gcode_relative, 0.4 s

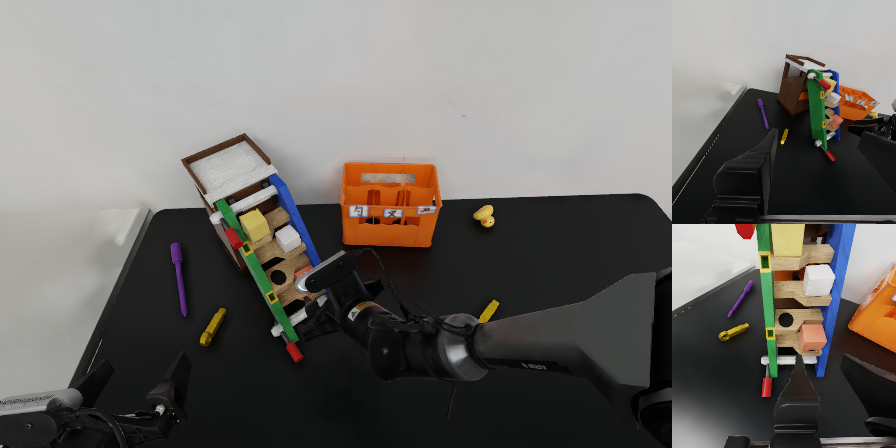R 323 80 109, 65 48 -59, 58 -82 -1, 46. L 175 288 201, 94 -6 -33, 0 -99 17, 100. Camera 27 36 628, 65 3 -76, -1 -100 -4

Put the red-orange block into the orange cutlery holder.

T1 G91 G1 X-0.6 Y1.1 Z0.1 A0.0 B0.0 C0.0 S45.6
